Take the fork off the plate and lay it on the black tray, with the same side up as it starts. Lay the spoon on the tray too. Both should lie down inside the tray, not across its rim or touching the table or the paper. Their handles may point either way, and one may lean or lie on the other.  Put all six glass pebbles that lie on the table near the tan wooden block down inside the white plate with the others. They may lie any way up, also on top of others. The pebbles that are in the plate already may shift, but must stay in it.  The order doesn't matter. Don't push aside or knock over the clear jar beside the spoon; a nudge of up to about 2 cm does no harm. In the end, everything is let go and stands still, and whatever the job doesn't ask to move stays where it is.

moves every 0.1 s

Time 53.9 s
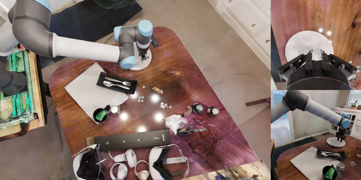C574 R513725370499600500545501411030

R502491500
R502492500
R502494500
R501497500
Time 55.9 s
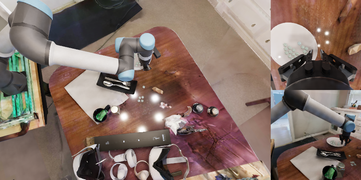C574 R516725351499600500549500413030

R501505367500490499500
R495505367500490499500
R494503396500493499500
R491502401500493499500
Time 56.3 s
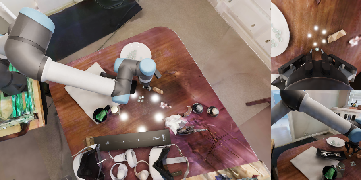C574 R515728317500600500557500418030

R491500423500495500500
R494499446500496500500
R496497466
R499496481
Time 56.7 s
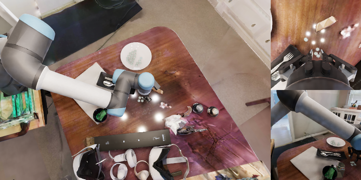C574 R513729302499600500559501420030

R500496491
R500496496
R500496498
R501496499
